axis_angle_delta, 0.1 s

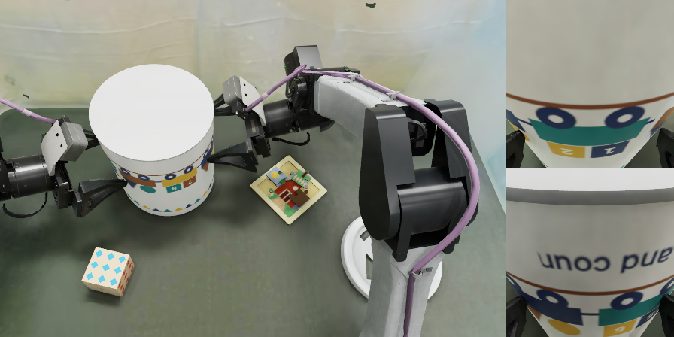R 399 -13 142, -6 95 -32, 100 7 2, 90. L 356 155 124, 40 -87 -30, -91 -42 1, 90. Camera -3 -3 713, 50 -11 -86, -5 -99 10

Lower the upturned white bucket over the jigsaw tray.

right position: -0.7 1.6 2.5; rotation: 0.48 -0.54 0.69 2.8; gripper: 8.9
left position: 0.0 -1.2 3.0; rotation: -0.37 -0.69 -0.63 5.1; gripper: 8.9
